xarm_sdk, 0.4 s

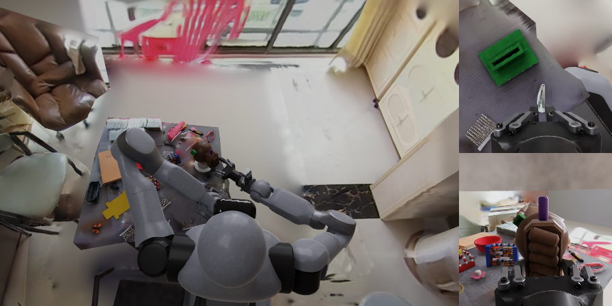R 521 122 122, 58 80 -17, 81 -59 0, 58. L 223 83 50, 3 -2 -100, -49 -87 0, 11. Camera -130 -1 1291, 52 3 -86, 8 -100 1
right.set_servo_cartesian([520.7, 122.5, 122.4, 180.0, -80.1, 54.2])
right.set_gripper_position(548)
left.set_servo_cartesian([223.1, 82.8, 50.3, -179.9, -2.1, -29.3])
left.set_gripper_position(103)

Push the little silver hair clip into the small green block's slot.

right.set_servo_cartesian([520.6, 122.6, 122.6, 179.9, -80.1, 54.2])
right.set_gripper_position(411)
left.set_servo_cartesian([222.5, 83.9, 51.2, -179.8, -2.1, -29.3])
left.set_gripper_position(0)
